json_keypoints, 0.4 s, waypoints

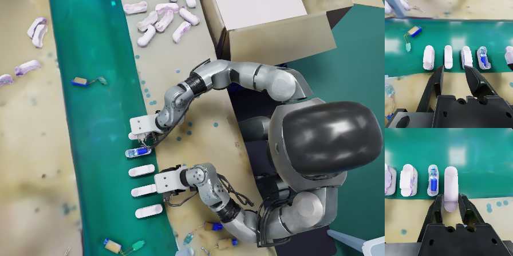R 386 -136 64, 57 3 -82, 6 -100 0, 25. L 362 32 93, 76 1 -65, 4 -100 3, 39. Camera 266 48 864, -3 -21 -98, -99 16 0
{"right": {"points": [317.4, -140.1, 161.9, 385.0, -113.7, 63.8, 387.5, -158.5, 63.7]}, "left": {"points": [270.6, 30.8, 171.0, 363.1, 2.0, 94.2, 361.0, 61.4, 92.4]}}

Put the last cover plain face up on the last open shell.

{"right": {"points": [336.5, -107.7, 153.7, 404.3, -93.1, 55.2, 405.4, -113.0, 55.1]}, "left": {"points": [270.6, 30.8, 171.0, 363.1, 1.5, 94.2, 361.0, 61.9, 92.4]}}
